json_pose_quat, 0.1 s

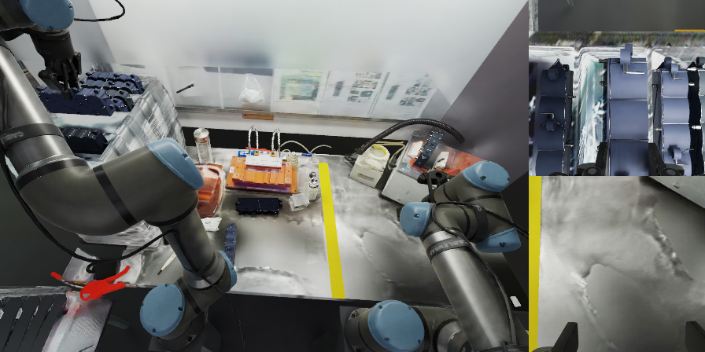R 311 -440 234, 21 0 -98, 0 -100 0, 88. L 462 616 549, 0 26 -97, 100 0 0, 34. Camera -125 52 947, 63 1 -77, 6 -100 3
{"right": {"position": [0.311, -0.440, 0.234], "rotation": [0.001, 0.995, 0.000, 0.104], "gripper": 0.088}, "left": {"position": [0.462, 0.616, 0.549], "rotation": [0.092, -0.703, -0.700, -0.090], "gripper": 0.034}}

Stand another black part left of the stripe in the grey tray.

{"right": {"position": [0.311, -0.439, 0.234], "rotation": [0.001, 0.995, -0.001, 0.103]}, "left": {"position": [0.464, 0.623, 0.549], "rotation": [0.091, -0.702, -0.700, -0.092], "gripper": 0.000}}
